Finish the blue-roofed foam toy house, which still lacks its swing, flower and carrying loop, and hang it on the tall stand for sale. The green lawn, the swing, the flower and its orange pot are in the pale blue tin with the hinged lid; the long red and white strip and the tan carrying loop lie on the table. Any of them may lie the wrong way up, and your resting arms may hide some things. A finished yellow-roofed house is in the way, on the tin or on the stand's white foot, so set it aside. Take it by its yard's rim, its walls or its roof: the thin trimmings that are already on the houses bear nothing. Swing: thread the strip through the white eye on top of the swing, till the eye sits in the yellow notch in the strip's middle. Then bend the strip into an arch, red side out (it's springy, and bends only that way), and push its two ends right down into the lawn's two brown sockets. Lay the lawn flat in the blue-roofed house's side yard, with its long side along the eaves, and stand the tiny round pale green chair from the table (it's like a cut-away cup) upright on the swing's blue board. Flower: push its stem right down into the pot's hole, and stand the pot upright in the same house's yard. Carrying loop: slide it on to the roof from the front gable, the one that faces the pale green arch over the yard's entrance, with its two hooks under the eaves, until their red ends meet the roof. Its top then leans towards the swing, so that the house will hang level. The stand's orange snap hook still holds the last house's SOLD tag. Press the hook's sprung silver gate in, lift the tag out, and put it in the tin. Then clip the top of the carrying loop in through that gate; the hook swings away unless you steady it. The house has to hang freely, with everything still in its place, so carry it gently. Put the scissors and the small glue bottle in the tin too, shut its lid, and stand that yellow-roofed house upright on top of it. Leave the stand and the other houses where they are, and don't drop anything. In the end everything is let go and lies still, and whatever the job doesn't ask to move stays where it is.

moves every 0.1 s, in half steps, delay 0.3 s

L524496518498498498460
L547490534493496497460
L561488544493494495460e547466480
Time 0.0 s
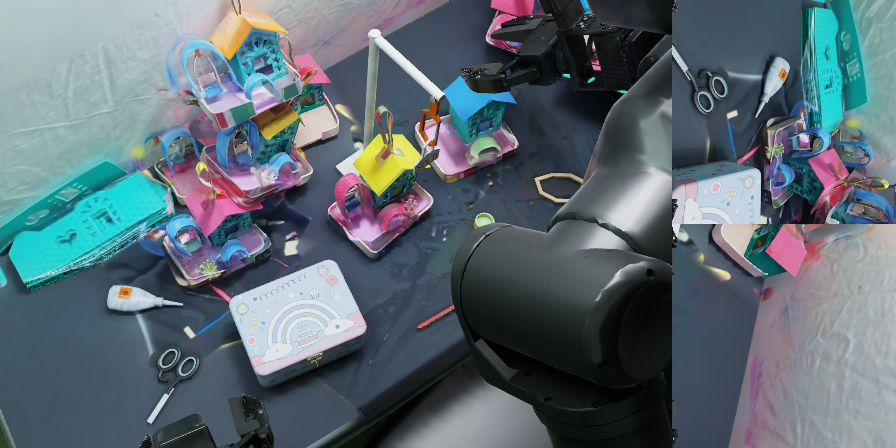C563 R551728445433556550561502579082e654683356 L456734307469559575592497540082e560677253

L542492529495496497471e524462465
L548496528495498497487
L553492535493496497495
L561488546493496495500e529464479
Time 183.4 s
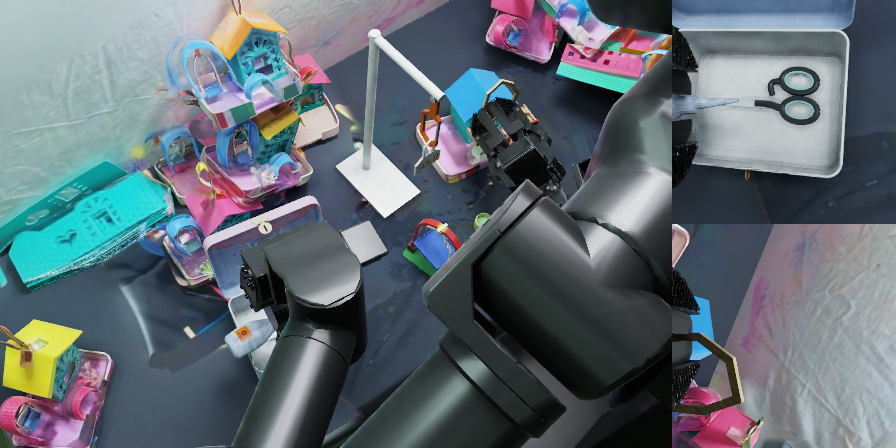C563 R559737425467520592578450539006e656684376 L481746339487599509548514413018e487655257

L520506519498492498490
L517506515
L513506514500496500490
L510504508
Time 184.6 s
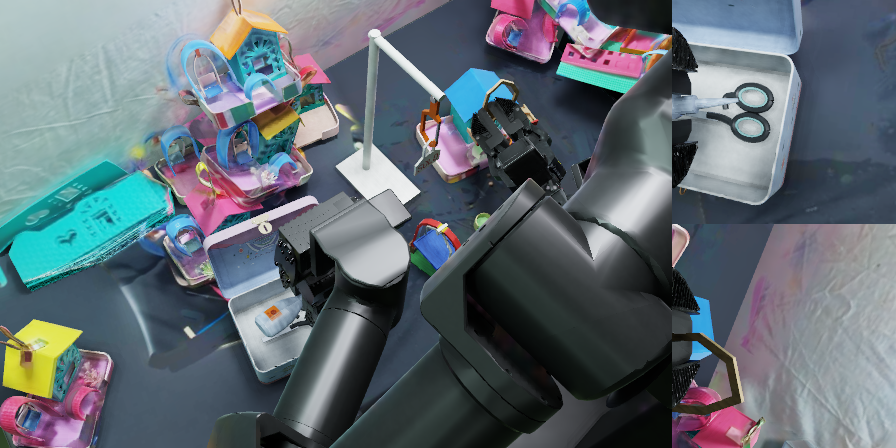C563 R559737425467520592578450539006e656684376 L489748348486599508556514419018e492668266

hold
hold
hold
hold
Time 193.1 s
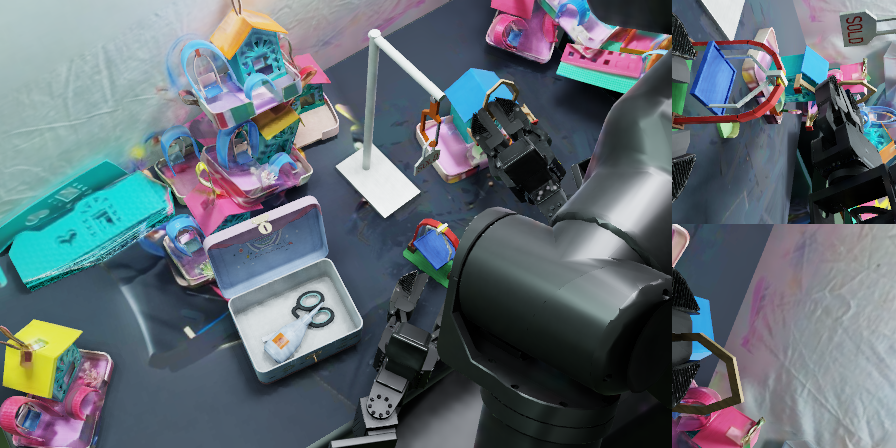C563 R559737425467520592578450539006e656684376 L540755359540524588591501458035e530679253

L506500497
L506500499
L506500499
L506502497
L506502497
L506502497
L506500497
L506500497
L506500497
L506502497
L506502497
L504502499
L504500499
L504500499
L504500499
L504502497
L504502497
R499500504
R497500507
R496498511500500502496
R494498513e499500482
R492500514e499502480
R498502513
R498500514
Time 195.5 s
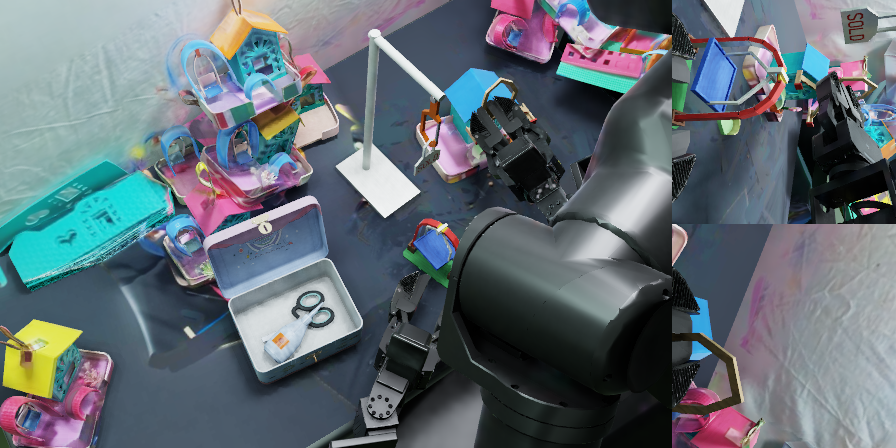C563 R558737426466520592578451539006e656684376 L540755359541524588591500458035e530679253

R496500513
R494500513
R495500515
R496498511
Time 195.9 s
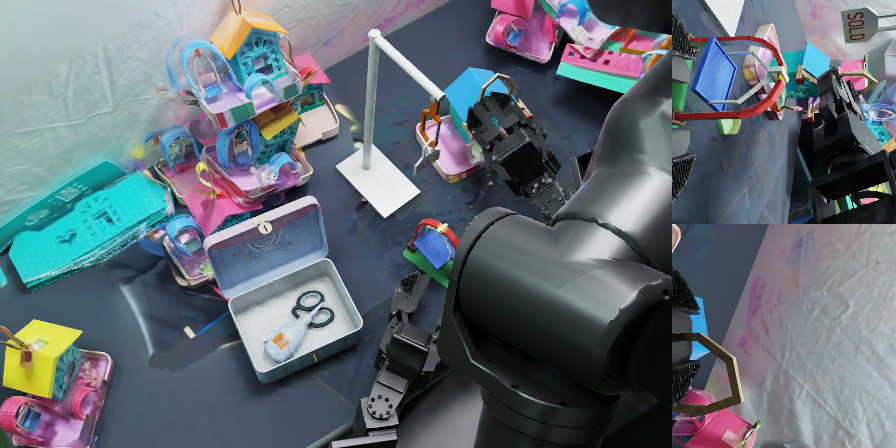C563 R557737428466520592578451539006e655685374 L540755359541524588591500458035e530679253

R497498507e499500492
Re500500490
hold
hold
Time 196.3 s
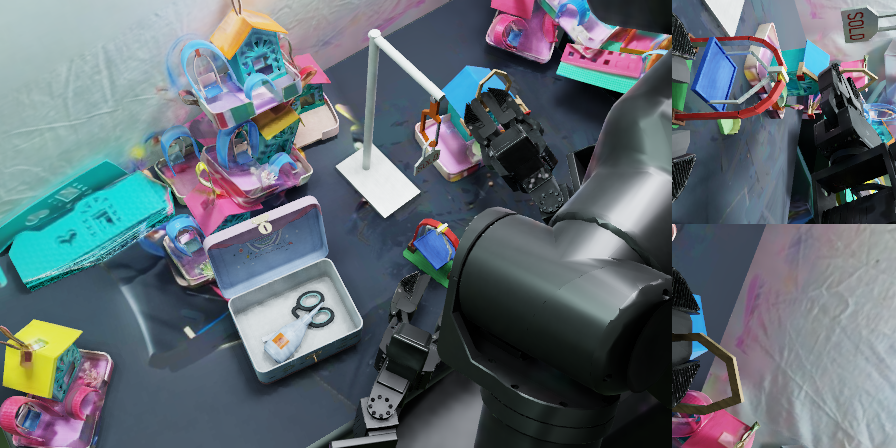C563 R556737430466520592578451539005e655685375 L540755359541524588591500458035e530679253

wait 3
R500498500
R500496498
R500494498
R498496502
R497498505
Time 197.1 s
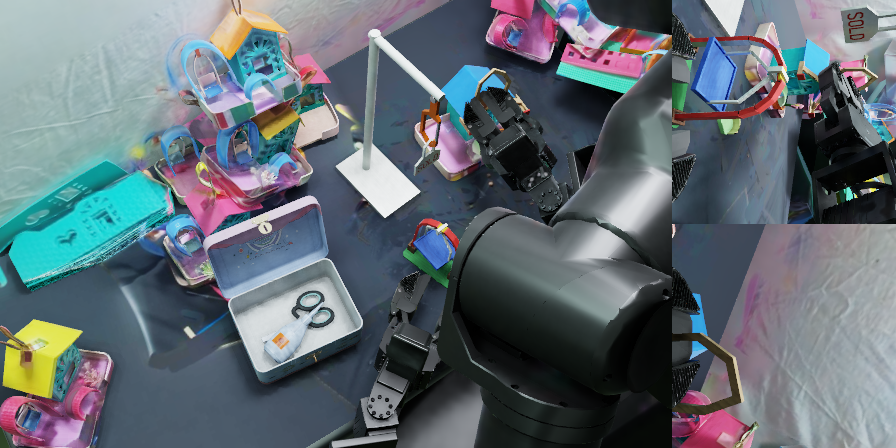C563 R556737430467520592578451539005e655685373 L540755359541524588591500458035e530679253

R495498509
R494498511
R494500511
R494500511
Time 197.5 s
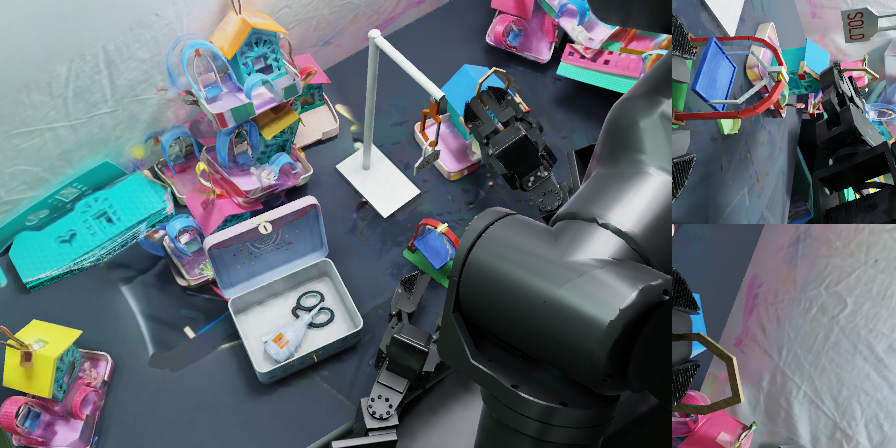C563 R556736430466520592578451539005e655685373 L540755359541524588591500458035e530679253

R495500507
R497500505
hold
hold
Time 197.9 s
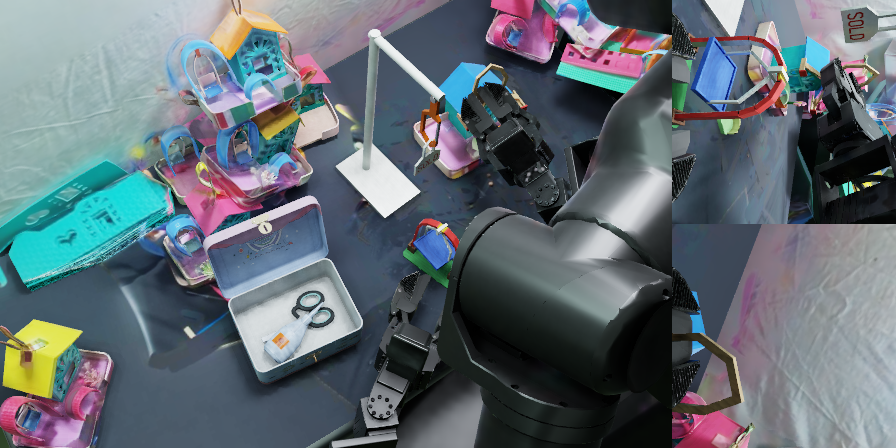C563 R555736432466520592578451539005e654685374 L540755359541524588591500458035e530679253

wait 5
R500500500498496500496
R502502500
R504500501500494502496
R504502499500494502496
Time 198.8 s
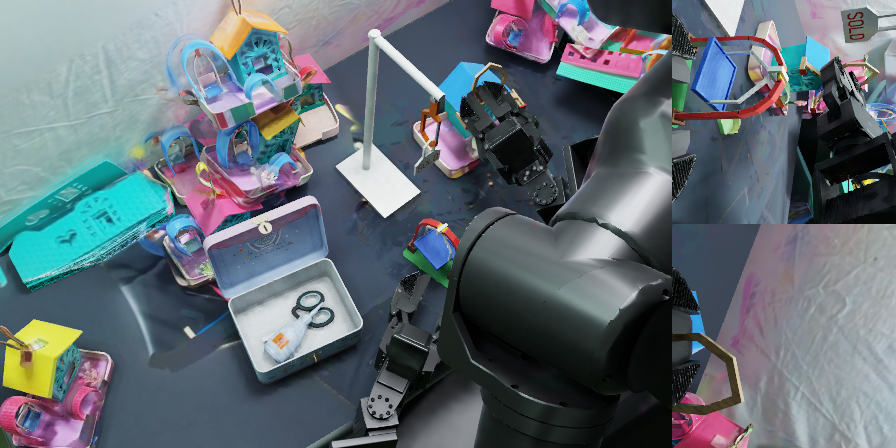C563 R555737432465521592577451540005e654685375 L540755359541524588591500458035e530679253

R506504499500494500496
R506504497498494500496
R504502497
hold
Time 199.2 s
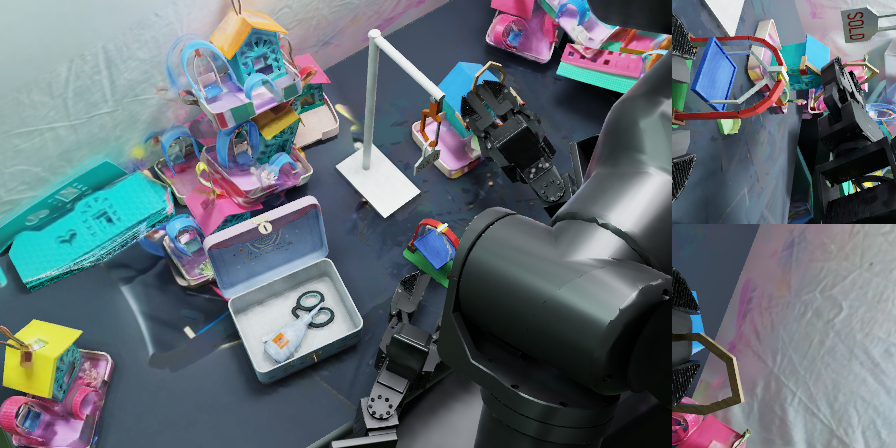C563 R555736433462520590577452543005e656684376 L540755359541524588591500458035e530679253

hold
hold
hold
hold
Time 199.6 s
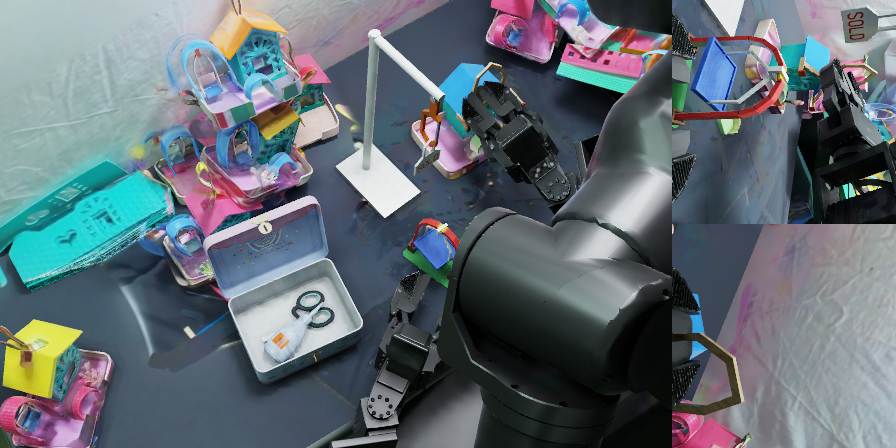C563 R555737432460521589576452545006e657684377 L540755359541524588591500458035e530679253

hold
R498500502500498500496
R497500505498496500496
R495500509
R495498509500496500496
R494498509
R494498511
R492498512500498502496
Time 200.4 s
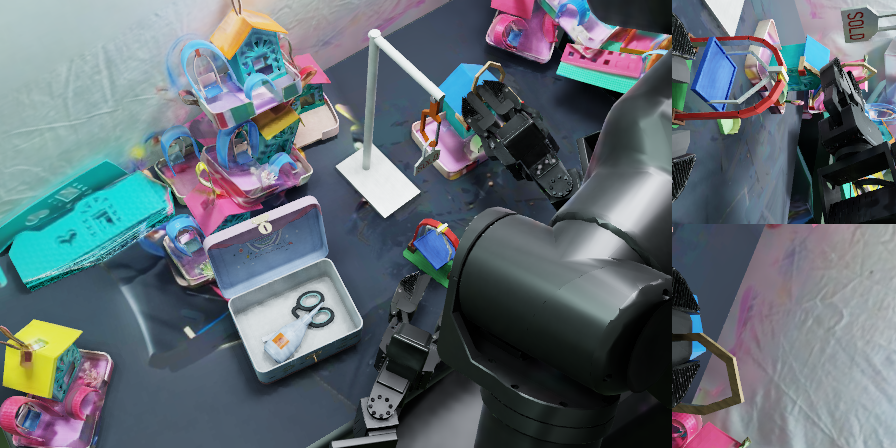C563 R555737433458522588575453547006e658683378 L540755359541524588591500458035e530679253

R494500511
R497500509
R499500504
hold
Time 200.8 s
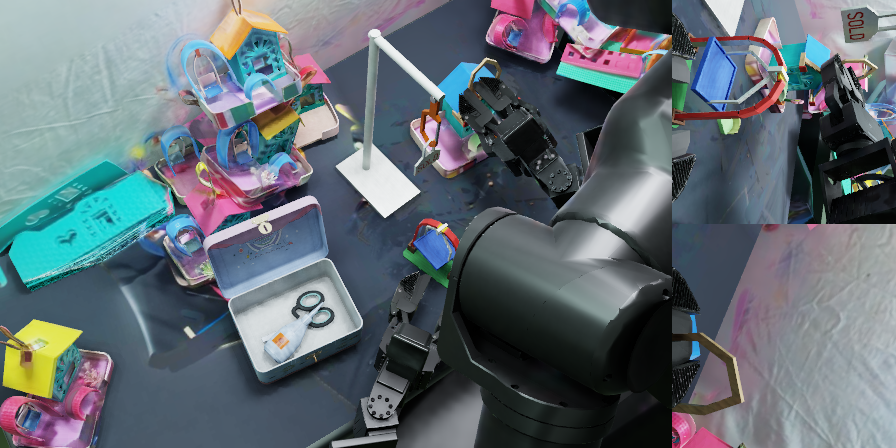C563 R554737435457522588574454548006e658683379 L540755359541524588591500458035e530679253

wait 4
R498500502500502498496
R497500505502504498496
R495498507
R495500507
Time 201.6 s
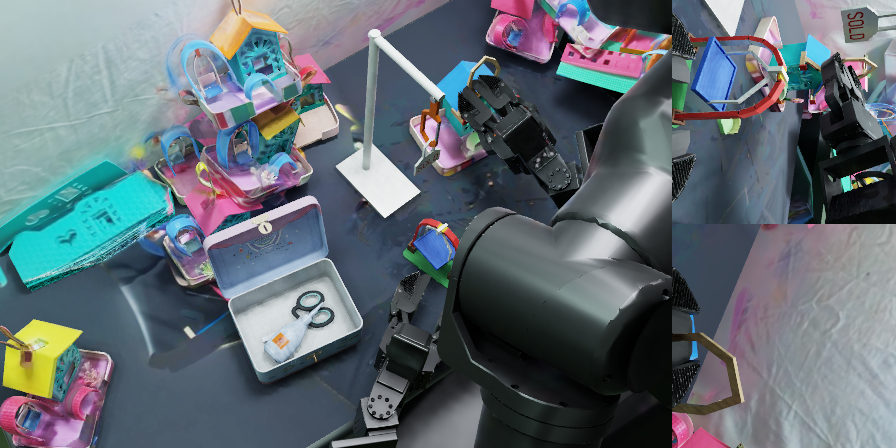C563 R554737436457521588574453548006e658683380 L540755359541524588591500458035e530679253

R495500509
R494502509
R494502509
R495500509
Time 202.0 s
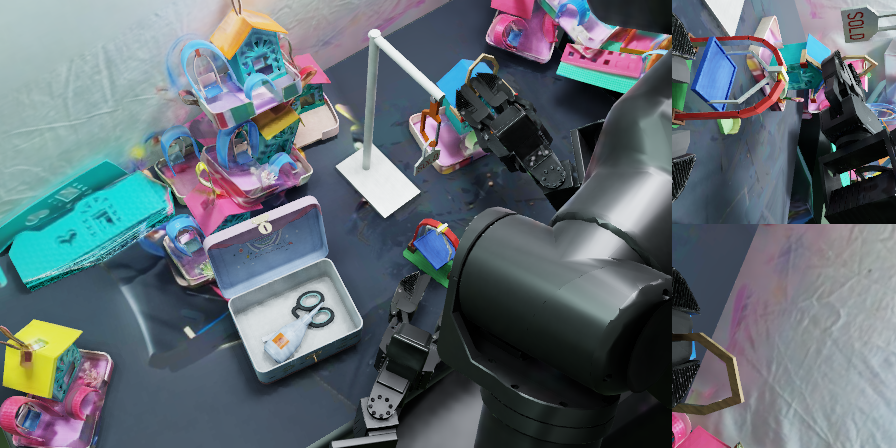C563 R553737437458521588575452547006e656684380 L540755359541524588591500458035e530679253

R497500505
hold
hold
hold
